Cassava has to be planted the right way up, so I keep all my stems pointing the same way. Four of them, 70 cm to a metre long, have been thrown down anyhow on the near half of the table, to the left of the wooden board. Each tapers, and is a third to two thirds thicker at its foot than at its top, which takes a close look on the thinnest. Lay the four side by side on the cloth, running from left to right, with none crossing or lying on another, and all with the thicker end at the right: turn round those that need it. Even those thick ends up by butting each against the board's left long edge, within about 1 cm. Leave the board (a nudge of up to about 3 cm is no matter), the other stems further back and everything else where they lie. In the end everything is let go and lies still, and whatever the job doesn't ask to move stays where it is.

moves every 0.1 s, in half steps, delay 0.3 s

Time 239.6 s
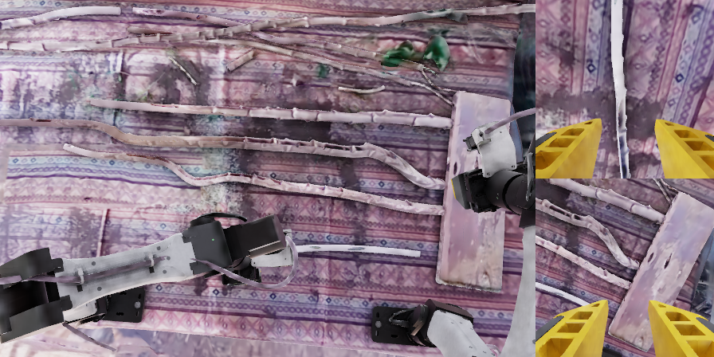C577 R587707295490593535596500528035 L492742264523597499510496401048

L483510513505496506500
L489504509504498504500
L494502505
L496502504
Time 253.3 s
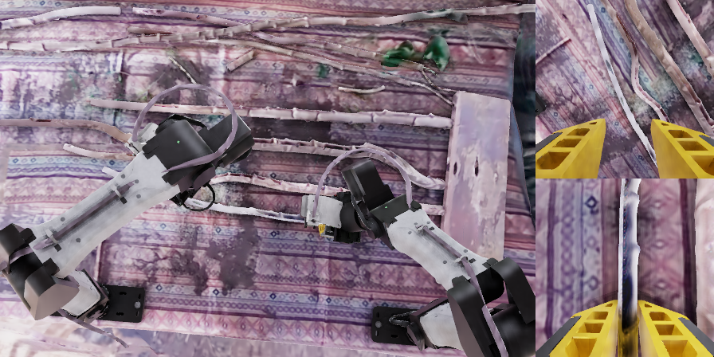C577 R528758283451587504510501599015 L461716299476596517562502579041

R500502496
R500502496
R500502496
R500502496
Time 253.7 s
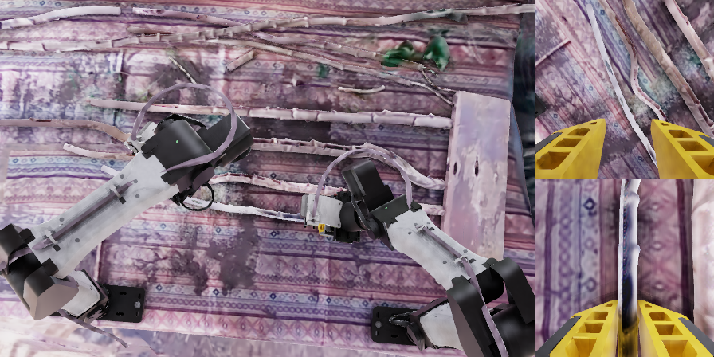C577 R527758284451587504510501599015 L460716299475595518562502578041

R500502496
R498494498498496504490
R494488499499496506490
R494488499499496506540
R494488499499498506540
R489466511505498508529
R486446521509498511500
R486434521511498511500
R484424525513498511500
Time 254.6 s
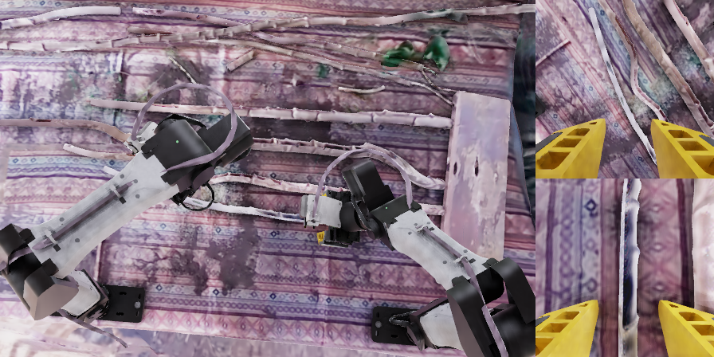C577 R527758283451587504510501600054 L460716299475595518562502578041

R484412525511498511500
R486406521509498511500
R484402521511498511500
R484402521513498513500
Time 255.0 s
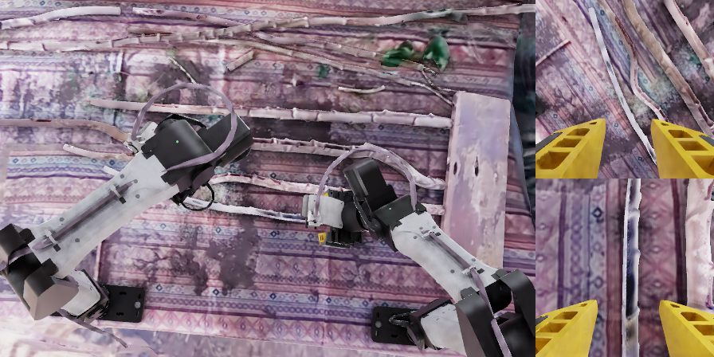C577 R528752283451587504510501600054 L460716299475595518562502578041

R502410520509506509500
R520418520507516507500
R544426524506530505500
R560432527506540501500
